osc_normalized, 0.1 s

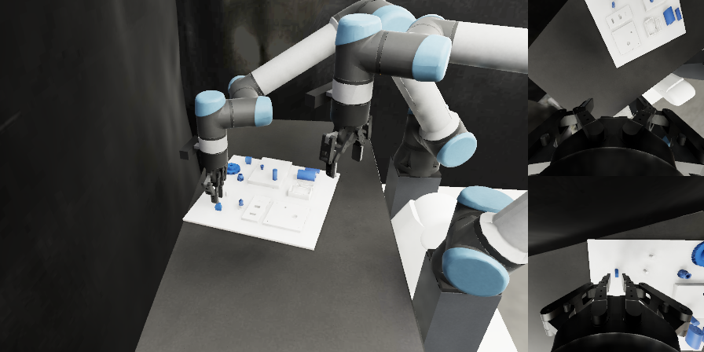R 641 53 64, 0 0 -100, -25 -97 0, 24. L 321 252 298, -2 0 -100, -66 -75 2, 85. Camera 441 1030 771, 5 -84 -55, -100 -7 0

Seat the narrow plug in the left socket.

[-0.002, 0.000, -0.042, 0.000, 0.000, 0.026, 0.43, 0.000, 0.000, 0.000, 0.000, 0.000, 0.000, -1.00]
